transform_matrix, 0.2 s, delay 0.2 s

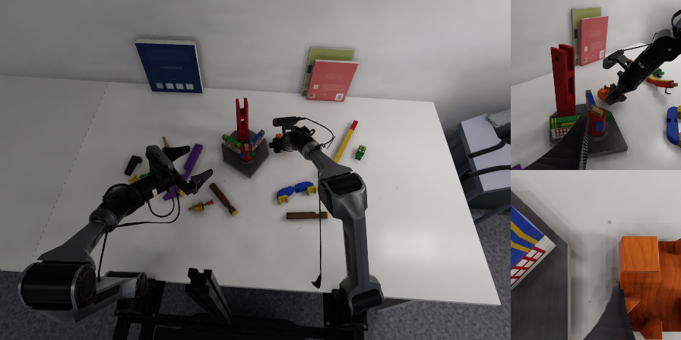R 539 -122 22, 48 10 -87, 20 -98 0, 60. L 312 147 240, 68 -71 -18, -72 -70 3, 100. Camera -125 -22 948, 51 1 -86, 5 -100 2
right matrix: 0.852 0.202 0.482 0.539 0.177 -0.979 0.098 -0.122 0.492 0.002 -0.871 0.022; gripper: 0.060
left matrix: 0.143 -0.717 0.682 0.312 -0.107 -0.696 -0.710 0.147 0.984 0.029 -0.176 0.240; gripper: 0.100

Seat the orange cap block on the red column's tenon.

right matrix: 0.847 0.208 0.489 0.540 0.180 -0.978 0.104 -0.121 0.500 0.000 -0.866 0.069; gripper: 0.018
left matrix: 0.144 -0.717 0.682 0.312 -0.106 -0.697 -0.709 0.147 0.984 0.030 -0.176 0.240
